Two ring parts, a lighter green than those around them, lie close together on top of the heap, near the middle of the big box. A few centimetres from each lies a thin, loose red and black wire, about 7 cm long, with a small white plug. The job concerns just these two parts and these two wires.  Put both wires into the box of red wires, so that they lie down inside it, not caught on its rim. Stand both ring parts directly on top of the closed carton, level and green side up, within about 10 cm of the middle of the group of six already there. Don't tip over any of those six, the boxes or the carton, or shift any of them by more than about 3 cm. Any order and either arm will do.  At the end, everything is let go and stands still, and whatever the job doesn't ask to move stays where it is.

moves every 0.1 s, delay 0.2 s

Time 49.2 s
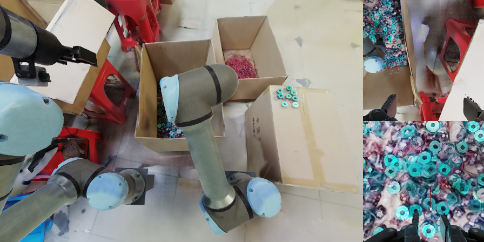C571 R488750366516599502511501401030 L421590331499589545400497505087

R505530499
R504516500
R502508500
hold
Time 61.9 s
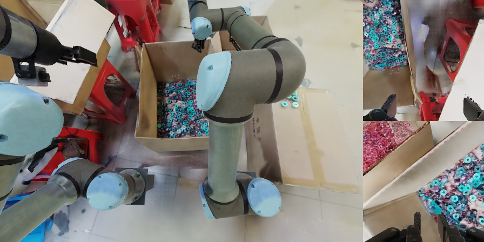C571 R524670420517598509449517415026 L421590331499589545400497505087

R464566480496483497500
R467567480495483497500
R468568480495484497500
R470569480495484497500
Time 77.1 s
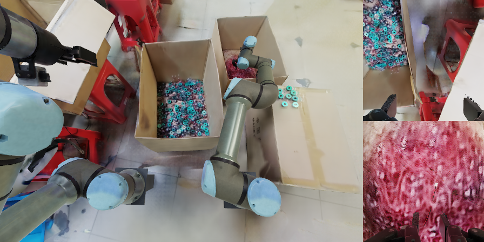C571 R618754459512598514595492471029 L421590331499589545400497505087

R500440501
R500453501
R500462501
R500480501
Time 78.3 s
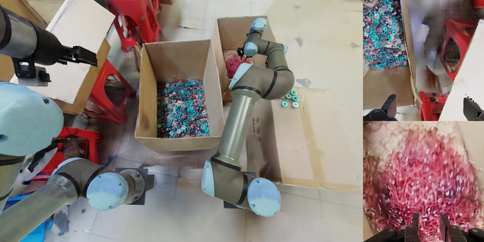C571 R618729460512598514595492471030 L421590331499589545400497505087

hold
hold
hold
hold
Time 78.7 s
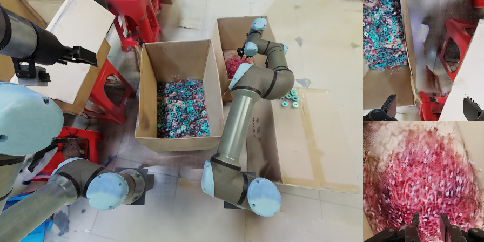C571 R618729460512598514595492471030 L421590331499589545400497505087

hold
hold
hold
hold
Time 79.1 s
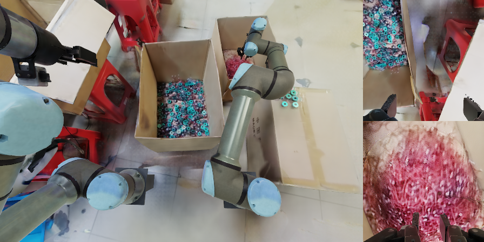C571 R618729460512598514595492471030 L421590331499589545400497505087

done
